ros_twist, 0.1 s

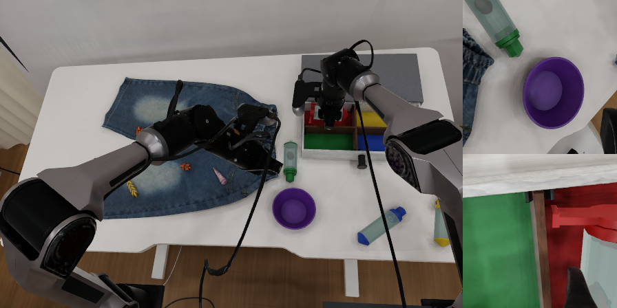R 485 -115 54, 12 -2 -99, 98 -13 12, 35. L 272 25 193, -1 -54 -84, -51 -73 47, 0. Camera 1 1 856, 41 15 -90, 5 -99 -14

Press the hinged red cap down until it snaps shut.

right_twist: {linear: {x: -0.002, y: 0.002, z: -0.029}, angular: {x: 0.00, y: 0.00, z: 0.00}}
right_gripper: {position: 0.000}
left_twist: {linear: {x: 0.000, y: 0.000, z: 0.000}, angular: {x: 0.00, y: 0.00, z: 0.00}}
left_gripper: {position: 0.000}
